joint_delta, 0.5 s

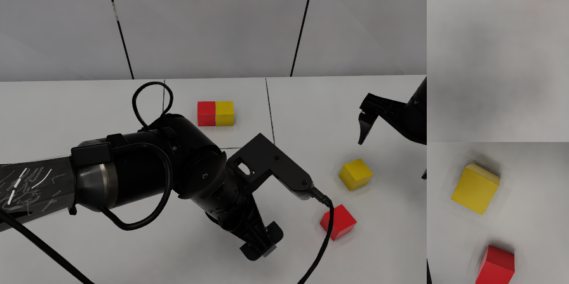R joints 3 103 -75 3 66 39, 349 -289 148, 4 5 -100, -62 -78 -6, 100. L joints -52 103 -73 -2 43 5, 248 -36 137, 17 -31 -93, -83 -55 3, 100. Camera 7 5 623, 62 0 -79, -1 -100 -1

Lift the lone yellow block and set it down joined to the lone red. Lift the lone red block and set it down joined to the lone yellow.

R498663370522513763500 L441722302507389501500
